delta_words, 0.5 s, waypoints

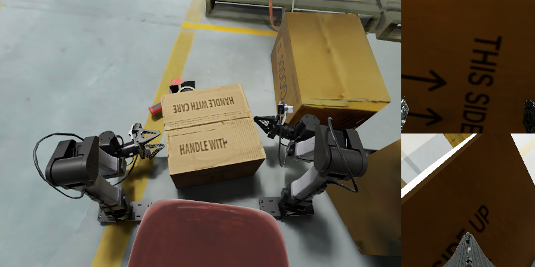R 214 731 442, -88 5 48, 42 59 70, 0. L -175 758 366, 93 5 36, 1 -99 12, 94. Camera 881, -1 89 46, 100 1 0

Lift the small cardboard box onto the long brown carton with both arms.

R left 3 down 2 near 13 tipaway 1 ccw 2 L right 5 down 4 near 13 tipnear 3 cw 3 tipright 1
